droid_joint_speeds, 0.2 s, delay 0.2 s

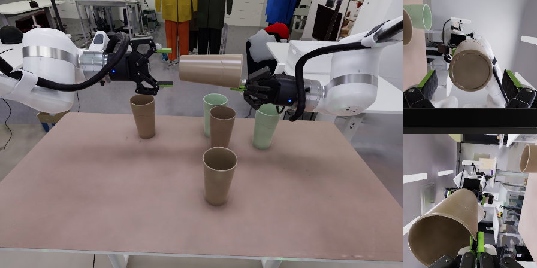R joints 7 -1 2 -133 101 97 -46, 499 -90 285, 8 99 7, 8 6 -100, 4. L joints -59 -6 49 -128 -94 106 34, 510 84 326, 8 -100 -1, 7 -1 100, 83. Camera -79 4 555, 79 -1 -61, 1 -100 3

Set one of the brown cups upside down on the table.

[0.00, 0.00, 0.00, 0.00, 0.00, 0.00, 0.00, 1.00, -0.10, 0.05, -0.15, 0.04, -0.18, 0.19, 0.02, 0.00]
